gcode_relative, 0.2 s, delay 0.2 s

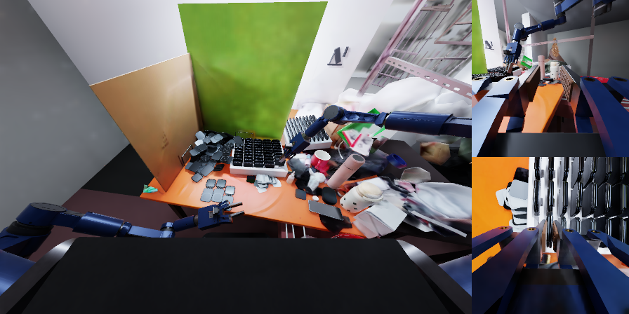R 544 -265 105, 1 43 -90, 100 -9 -3, 7. L 245 -16 121, 18 -96 23, -98 -19 0, 30. Base. Camera 21 -1 682, 68 1 -73, 1 -100 0

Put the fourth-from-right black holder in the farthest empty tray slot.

T1 G91 G1 X-0.1 Y0.1 Z-4.4 A0.0 B0.0 C0.0 S0.0
T2 G91 G1 X0.0 Y0.0 Z0.0 A0.0 B0.0 C0.0 S30.4
